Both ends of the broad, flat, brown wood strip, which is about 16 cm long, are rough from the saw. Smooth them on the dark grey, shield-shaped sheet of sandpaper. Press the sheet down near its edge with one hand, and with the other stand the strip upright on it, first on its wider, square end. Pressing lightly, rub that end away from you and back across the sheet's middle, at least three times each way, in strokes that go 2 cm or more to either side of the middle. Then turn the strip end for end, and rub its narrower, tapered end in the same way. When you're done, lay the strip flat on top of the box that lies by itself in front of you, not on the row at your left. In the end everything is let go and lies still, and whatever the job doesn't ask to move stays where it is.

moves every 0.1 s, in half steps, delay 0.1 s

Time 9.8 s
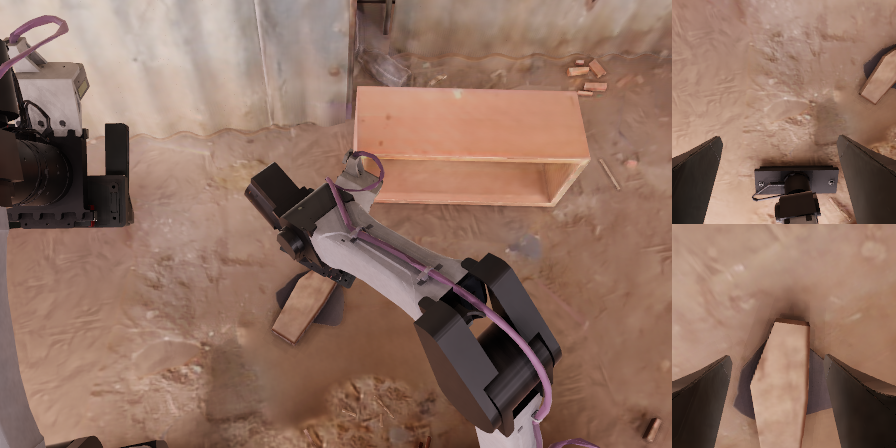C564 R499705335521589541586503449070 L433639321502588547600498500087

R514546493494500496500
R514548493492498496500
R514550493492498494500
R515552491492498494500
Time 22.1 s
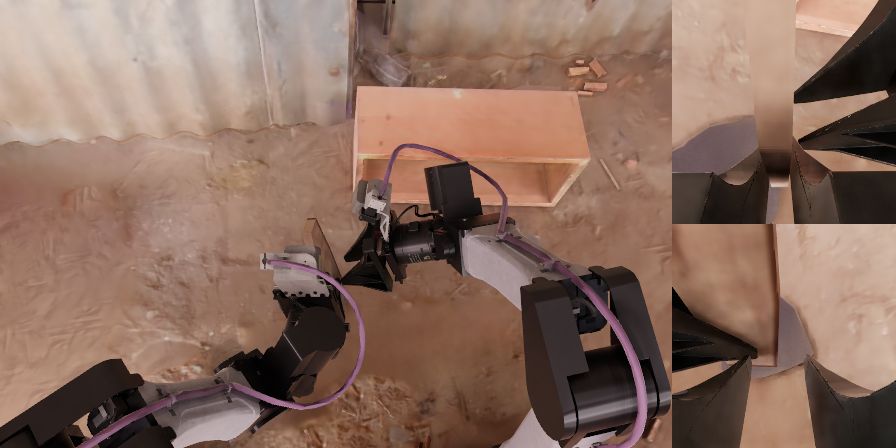C564 R504699326407538500507518598040 L499699323515531594596474493012

R490540465523468513500 L452520471518472535490
R488546461519468513500 L458524465516476535490
R492534471515476511500 L457520477512478529490
R487524483515480513500 L457518477511480525490
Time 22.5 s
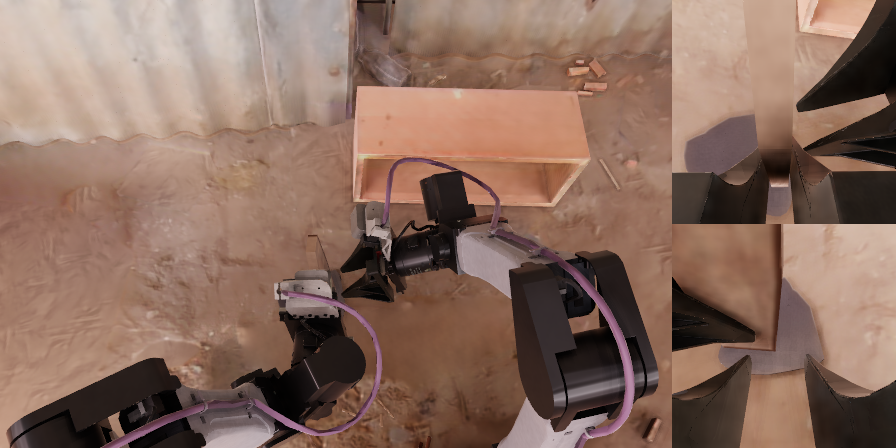C564 R503704323407536492494509599040 L498699319504524597599485499012

R483518489513482513500 L463516474511484523490
R483520489509482511500 L468518472511486523490
R482516493509484511500 L465518474509486523490
R482512497511484511500 L465518474509486525490
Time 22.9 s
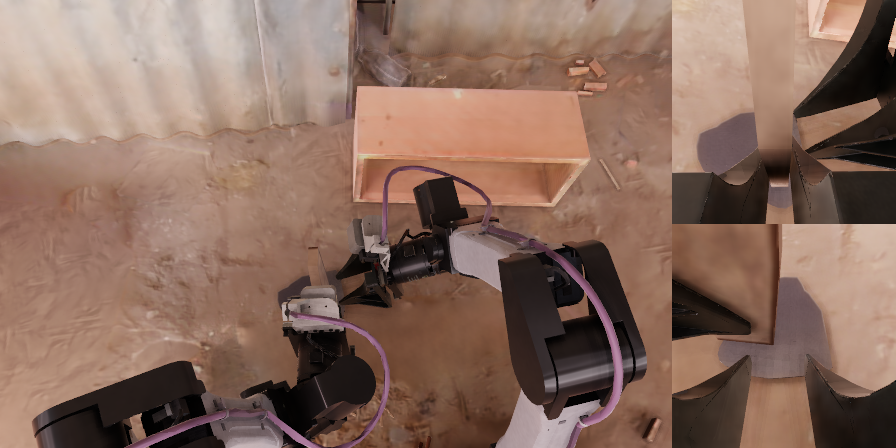C564 R502706322407534487488504599040 L497699316500519598599489502012

R484512497509486511500 L467516474509488523490
R484514497509486511500 L467518474509488523490
R486512497505490510500 L467516482505490518490
R490510497503492510500 L469516486503492516490
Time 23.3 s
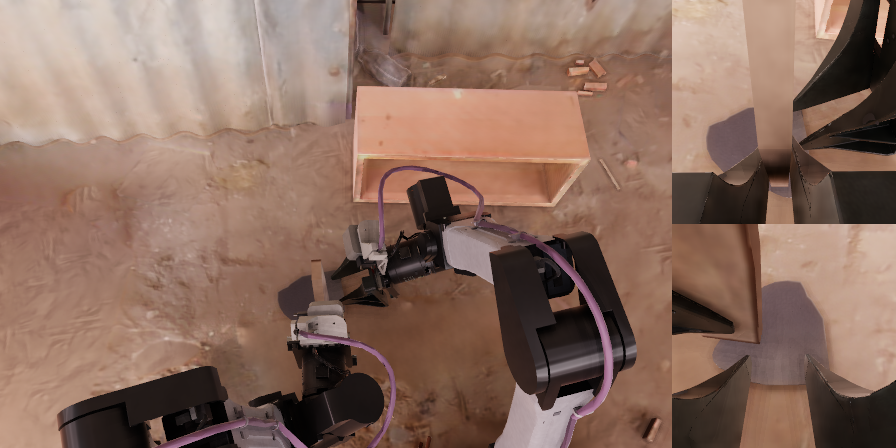C564 R500707321407534484482499598040 L497699313496514599600494505012

R492506498500494508500 L471516490501492514490
R492506498498496508500 L475518490501494514490
R492506498498498506500 L476518493499496512490
R494508498498498506500 L478518493499496512490
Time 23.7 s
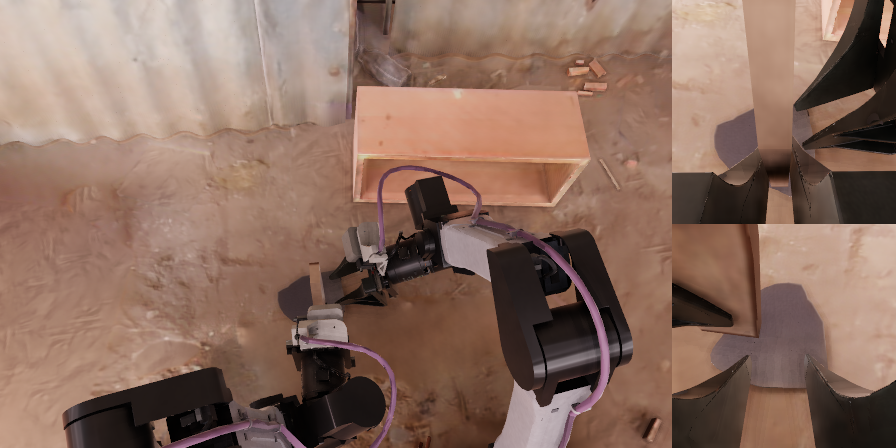C564 R500707321407533483481498598040 L496699313494513599600496507012

R494506496498498506500 L482512493500498508490
R496504498 L486510495500498506490
L492506498
hold
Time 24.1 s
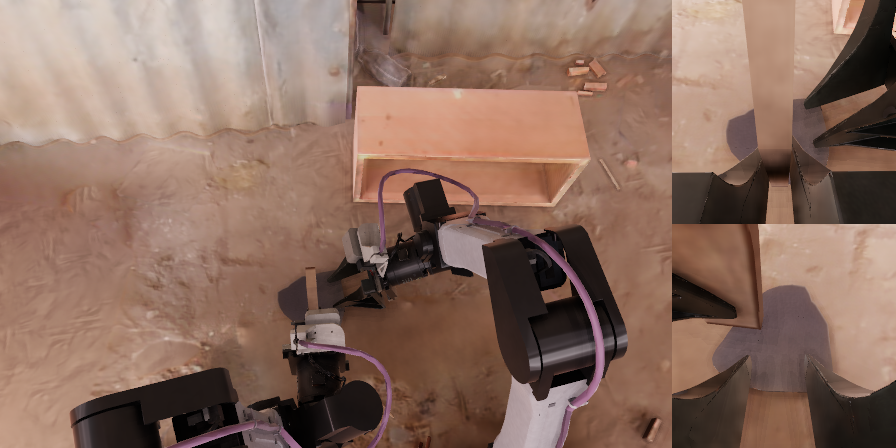C564 R499708321406530481480499598040 L493701312492513599600499508012

hold
hold
hold
R504510502498500498500 L498504500
R504518504496500496500 L498506502498500500490
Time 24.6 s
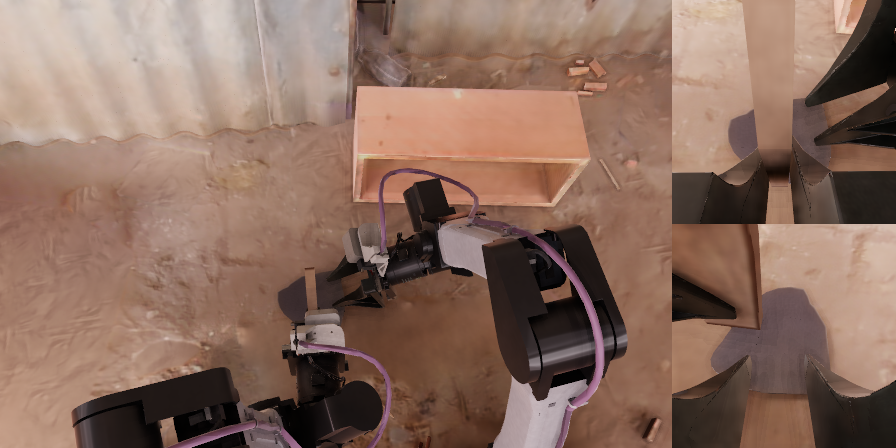C564 R499708321406530481480499598040 L493701312492513599600500508012

R506520508 L496508502
R506518508 L500512502
R506520506 L500516500
R506516506 L500514500
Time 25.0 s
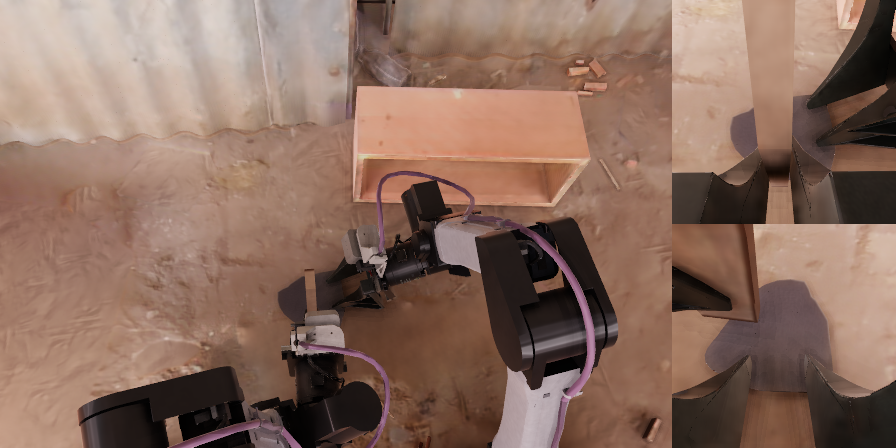C564 R499711321407530480479500598040 L493703312492514599600502508012

R508518504498504494500 L502510500
R512524503497504490500 L504510502498500494490
R516532499495504484500 L504512502498500494490
R520536495493504482500 L504510502500500492490
